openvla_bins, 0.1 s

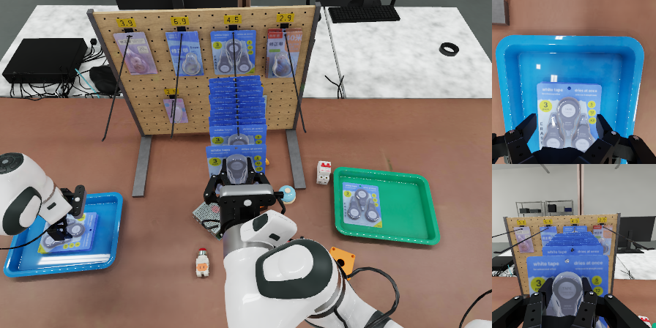R -20 2 682, -6 -72 69, 100 -5 4, 47. L -543 186 986, -4 56 83, 10 83 -55, 88. Camera 1010, 0 -55 -84

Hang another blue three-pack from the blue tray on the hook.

128 125 129 128 128 128 20 128 130 131 128 128 128 252
